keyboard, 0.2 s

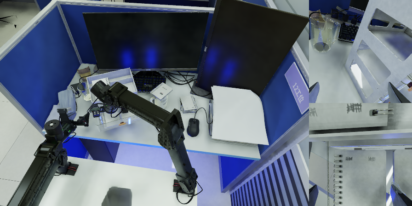R -220 729 526, -28 90 34, 94 18 30, 88. L -386 801 563, 32 22 92, 91 -36 -23, 89. Camera 929, 0 78 62, 100 0 0

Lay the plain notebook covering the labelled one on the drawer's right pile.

R> r30 w1
